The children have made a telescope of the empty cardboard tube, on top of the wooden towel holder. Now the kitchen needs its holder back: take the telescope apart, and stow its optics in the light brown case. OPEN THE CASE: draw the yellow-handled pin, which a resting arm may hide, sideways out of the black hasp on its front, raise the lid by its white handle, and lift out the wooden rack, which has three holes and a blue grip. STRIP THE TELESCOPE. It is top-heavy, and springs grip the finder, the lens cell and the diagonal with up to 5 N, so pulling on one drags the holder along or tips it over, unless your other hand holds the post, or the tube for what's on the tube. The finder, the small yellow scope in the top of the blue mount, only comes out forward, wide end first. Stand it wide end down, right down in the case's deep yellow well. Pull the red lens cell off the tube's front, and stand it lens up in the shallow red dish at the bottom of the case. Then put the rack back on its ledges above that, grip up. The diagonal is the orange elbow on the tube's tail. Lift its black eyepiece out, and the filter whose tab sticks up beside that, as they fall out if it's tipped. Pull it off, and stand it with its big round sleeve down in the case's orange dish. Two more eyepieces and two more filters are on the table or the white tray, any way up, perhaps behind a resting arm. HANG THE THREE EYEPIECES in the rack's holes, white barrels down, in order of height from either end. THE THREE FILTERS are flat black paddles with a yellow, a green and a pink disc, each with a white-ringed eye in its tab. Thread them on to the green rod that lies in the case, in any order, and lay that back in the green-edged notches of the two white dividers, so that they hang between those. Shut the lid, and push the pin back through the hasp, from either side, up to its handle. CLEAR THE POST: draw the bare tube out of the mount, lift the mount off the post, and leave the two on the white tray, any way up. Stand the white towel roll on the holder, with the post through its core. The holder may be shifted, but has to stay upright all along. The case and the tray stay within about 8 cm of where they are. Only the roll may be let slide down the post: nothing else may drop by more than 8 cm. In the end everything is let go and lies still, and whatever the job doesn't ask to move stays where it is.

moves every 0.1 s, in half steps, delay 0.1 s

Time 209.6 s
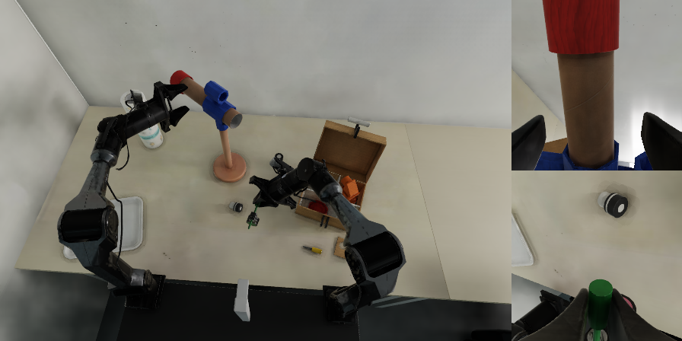C561 R507713342441581495579556475014 L452665406568520571512402516073

R537564444497466480490
R529554452497470484490
R533554450497466482490
R537558446497464478490
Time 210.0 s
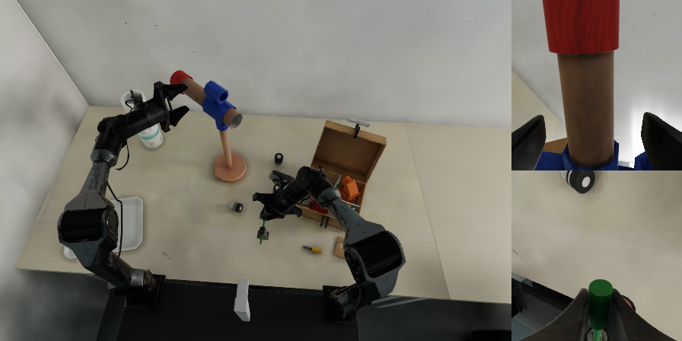C561 R512721335450586486587548489014 L452665406568520571512402516073

R529546456495472482490
R533546458497470480490
R539548455497466478490
R547550453498458474490
